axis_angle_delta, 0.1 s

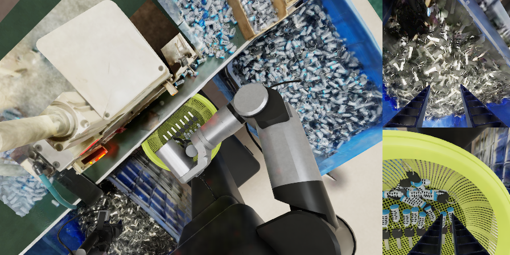R 178 -42 -72, -18 11 -98, -1 99 11, 18. L 128 451 -134, -5 5 -100, -71 -71 0, 54. Camera 324 -236 756, -13 12 -99, -68 -73 0

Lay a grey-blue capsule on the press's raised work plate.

right position: 1.6 1.3 -0.4; rotation: -0.36 -0.68 0.64 11.8; gripper: 1.7
left position: 0.0 0.0 0.0; rotation: -0.86 -0.48 0.16 0.1; gripper: 5.5
